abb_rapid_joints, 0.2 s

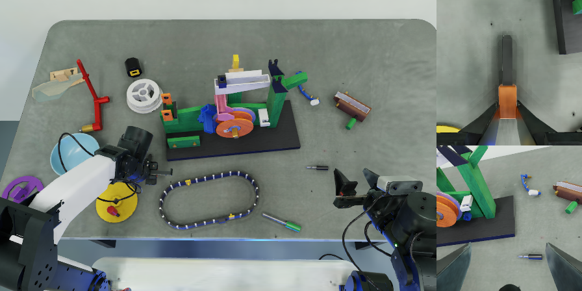R joints -4 26 32 -31 -18 9, 240 -268 203, 86 24 -45, 13 -95 -27, 69. L joints -18 91 50 -35 -4 -14, 295 222 16, 22 -1 -98, -4 -100 0, 15. Camera -2 7 851, 43 2 -90, 2 -100 -1
T_ROB_R: MoveAbsJ [-4.3,26.0,31.6,-31.0,-18.2,8.9], vmax, fine, tool0;
T_ROB_R: g_MoveTo 68.8;
T_ROB_L: MoveAbsJ [-18.2,90.5,50.2,-35.3,-3.8,-14.5], vmax, fine, tool0;
T_ROB_L: g_MoveTo 15.5;

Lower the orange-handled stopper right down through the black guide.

T_ROB_R: MoveAbsJ [-4.3,26.0,31.6,-31.2,-18.2,8.9], vmax, fine, tool0;
T_ROB_R: g_MoveTo 69.5;
T_ROB_L: MoveAbsJ [-18.3,88.4,52.5,-39.4,-3.5,-14.9], vmax, fine, tool0;
T_ROB_L: g_MoveTo 0.0;
